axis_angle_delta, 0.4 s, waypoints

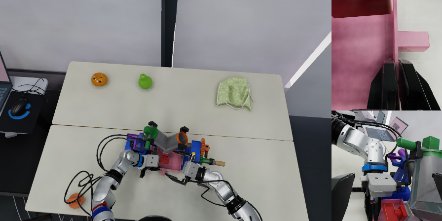R 291 -25 211, 34 93 -12, 92 -30 24, 81. L 314 27 28, -6 -73 -68, -100 9 -1, 3. Camera 39 -18 1109, 47 3 -88, 6 -100 0

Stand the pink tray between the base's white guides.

right position: 0.0 0.0 0.0; rotation: -0.75 -0.63 -0.21 0.1; gripper: 8.2
left position: -0.1 0.1 -0.3; rotation: 0.92 0.23 -0.31 0.8; gripper: 0.0
